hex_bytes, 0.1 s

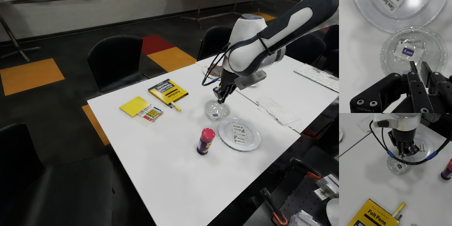R 270 503 579, 1 100 -1, -85 0 -52, 14. Camera 618, 5 72 69, 100 -7 0

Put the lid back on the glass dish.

800800800800800800FFE
